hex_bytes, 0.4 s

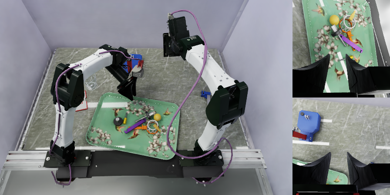R 126 615 643, -7 63 77, 99 -2 10, 39. L -52 743 470, 69 56 -46, -31 -34 -89, 37. Camera 878, 1 85 53, 100 -1 0

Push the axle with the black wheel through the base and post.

7F97FF7FD8027EA8068BD81B692A4469081E3CE90D
